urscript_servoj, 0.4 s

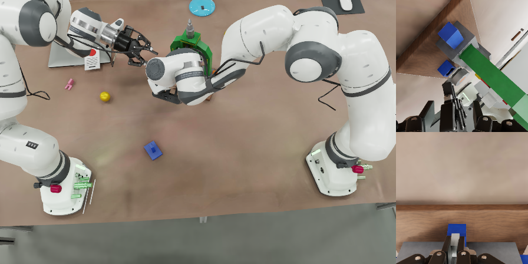R joints 55 42 13 -93 -47 122 -60, 374 43 69, 45 -22 -86, 43 90 0, 11. L joints -21 34 7 -113 -74 101 14, 464 169 125, -34 -87 -36, 53 -49 69, 50. Camera -315 14 1057, 41 -2 -91, -6 -100 -1
servoj([0.9654, 0.7270, 0.2273, -1.6228, -0.8281, 2.1337, -1.0532]) # right
rq_move(225) # right
servoj([-0.3639, 0.5965, 0.1175, -1.9715, -1.2871, 1.7636, 0.2479]) # left
rq_move(112) # left

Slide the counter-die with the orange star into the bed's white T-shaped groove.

servoj([0.9496, 0.7238, 0.2254, -1.6310, -0.8345, 2.1469, -1.0616]) # right
rq_move(255) # right
rq_move(111) # left
